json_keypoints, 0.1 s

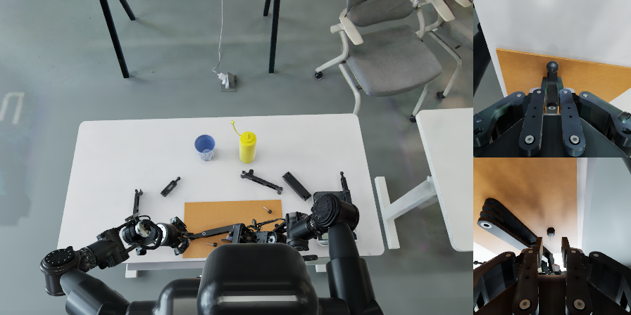R 236 50 54, 10 63 -77, -99 16 0, 27. L 269 177 28, 10 -49 -87, 98 22 -1, 14. Camera 34 -2 1272, 41 1 -91, 0 -100 -1
{"right": {"points": [224.0, -25.3, 146.2, 259.5, 46.1, 53.6, 213.2, 53.6, 53.5]}, "left": {"points": [256.3, 235.6, 131.9, 285.3, 180.5, 27.9, 252.0, 173.1, 28.2]}}

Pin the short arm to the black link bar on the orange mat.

{"right": {"points": [226.0, -19.4, 140.0, 261.3, 52.2, 47.4, 215.3, 59.7, 47.4]}, "left": {"points": [256.4, 235.7, 132.1, 278.5, 179.1, 28.1, 259.0, 174.7, 28.3]}}
